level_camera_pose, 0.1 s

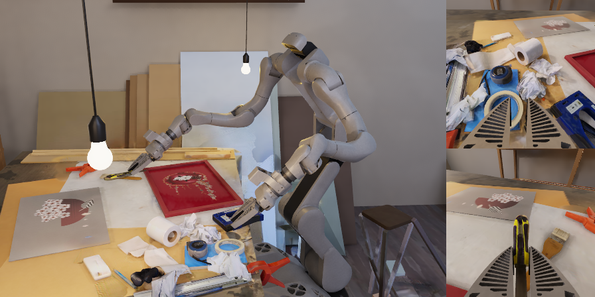R -435 797 1870, -69 56 -45, -55 0 84, 31. L 43 755 1316, -72 70 -4, -6 0 100, 30. Camera 855, 0 34 94, 100 0 0
R391699717431556455445500584031 L511689579428570496494500600030

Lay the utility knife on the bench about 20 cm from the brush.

R391699713433556452442500581000 L511689579428570496494500600032
